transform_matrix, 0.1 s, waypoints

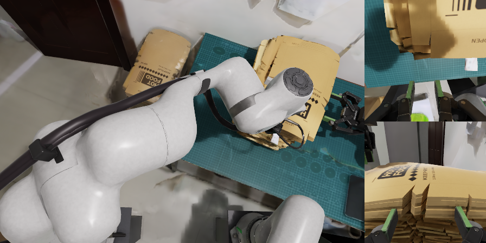R 445 -530 191, 38 93 -1, 93 -38 2, 91. L 340 -249 239, 2 2 -100, -42 -91 -2, 36. Camera 80 -15 1073, 31 0 -95, 3 -100 1
right matrix: -0.013 0.926 0.377 0.445 0.021 -0.376 0.926 -0.530 1.000 0.020 -0.014 0.191; gripper: 0.091
left matrix: 0.906 -0.423 0.018 0.340 -0.423 -0.906 0.017 -0.249 0.009 -0.023 -1.000 0.239; gripper: 0.036

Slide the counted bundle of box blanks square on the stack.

right matrix: -0.002 0.918 0.396 0.454 0.000 -0.396 0.918 -0.507 1.000 0.001 0.001 0.199
left matrix: 0.909 -0.418 -0.002 0.348 -0.418 -0.909 0.001 -0.168 -0.002 0.000 -1.000 0.259
